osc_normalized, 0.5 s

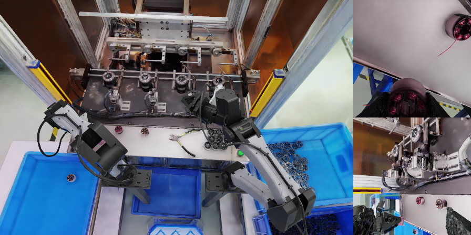R 230 -28 382, 57 70 -44, -2 -52 -85, 68. L 134 346 222, 6 -25 -97, 55 -80 24, 35. Camera -196 6 1076, 47 1 -88, 4 -100 1

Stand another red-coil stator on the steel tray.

[-0.066, 0.068, 0.023, 0.361, -0.011, 0.015, -0.44, 0.158, -0.410, 0.117, -0.229, 0.039, 0.292, 0.50]
